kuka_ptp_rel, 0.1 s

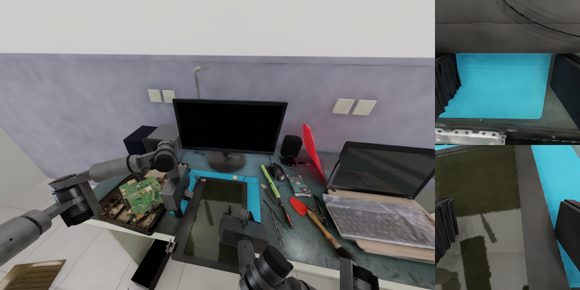R joints 145 -102 -127 -99 -36 100 68, 538 -85 30, 84 -6 -53, -19 -97 -18, 72. L joints 1 72 -30 -80 -70 97 22, 581 146 15, -1 -5 -100, -99 17 1, 72. Base. Camera 210 1 578, 83 0 -56, 0 -100 0

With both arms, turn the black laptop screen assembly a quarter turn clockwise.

R: PTP_REL {A1 -0.78, A2 0.97, A3 0.03, A4 -2.01, A5 0.37, A6 0.11, A7 -0.67}
R: GRIP(71.1)
L: PTP_REL {A1 0.05, A2 -0.73, A3 -0.43, A4 -0.63, A5 -0.26, A6 -0.07, A7 0.41}
L: GRIP(71.6)
